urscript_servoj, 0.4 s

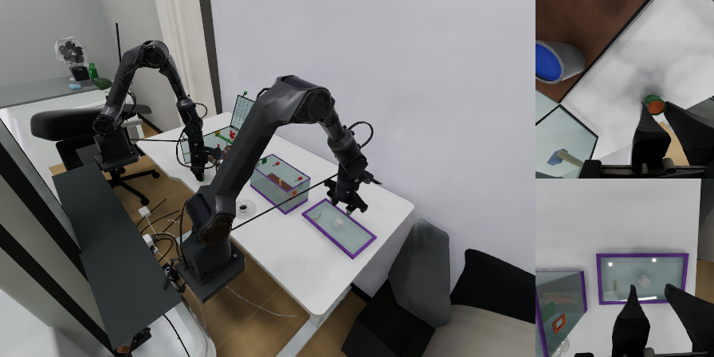R joints -15 127 -72 16 26 -22, 420 -378 93, 23 6 -97, -7 -99 -8, 47. L joints -30 127 -44 10 14 -1, 223 167 26, -4 4 -100, -65 -76 -1, 30. Camera -149 -625 653, 55 57 -61, 72 -69 0
servoj([-0.2584, 2.2244, -1.2484, 0.2775, 0.4588, -0.3827]) # right
rq_move(134) # right
servoj([-0.5307, 2.2240, -0.7616, 0.1704, 0.2451, -0.0145]) # left
rq_move(177) # left

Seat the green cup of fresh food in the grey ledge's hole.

rq_move(131) # right
servoj([-0.5347, 2.0772, -0.7500, 0.1156, 0.3751, 0.0481]) # left
rq_move(198) # left
